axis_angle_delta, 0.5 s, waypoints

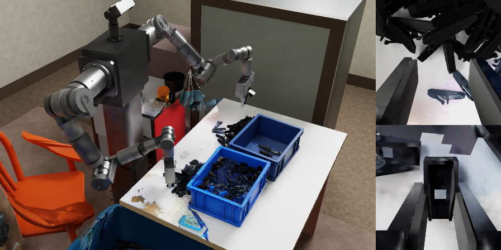R 300 -152 12, 0 0 -100, 43 -90 0, 13. L 507 395 183, 1 0 -100, -12 -99 0, 28. Camera 874 -1473 1332, -28 78 -56, 94 34 0

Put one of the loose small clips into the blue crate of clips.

right position: 0.8 -0.3 4.8; rotation: -0.12 -0.59 0.80 0.6; gripper: 0.0
left position: 0.0 0.0 0.0; rotation: 0.64 0.72 0.25 0.1; gripper: 2.9
